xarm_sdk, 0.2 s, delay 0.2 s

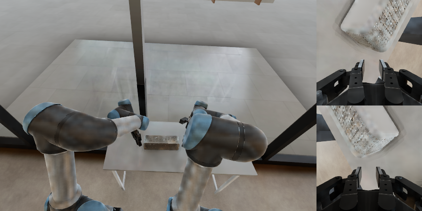R 441 -174 95, -49 26 -83, 68 -48 -55, 28. L 431 134 91, -49 -33 -81, -63 -51 59, 28. Camera -68 2 1003, 68 2 -73, 5 -100 3
right.set_servo_cartesian([441.4, -173.7, 94.9, -146.3, 3.3, 57.2])
right.set_gripper_position(275)
left.set_servo_cartesian([431.2, 133.8, 91.4, 143.7, 2.5, -52.8])
left.set_gripper_position(276)

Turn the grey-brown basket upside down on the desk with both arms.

right.set_servo_cartesian([477.5, -171.9, 76.7, -121.5, -7.6, 71.7])
left.set_servo_cartesian([464.5, 134.3, 75.1, 118.1, -8.3, -64.7])
left.set_gripper_position(280)
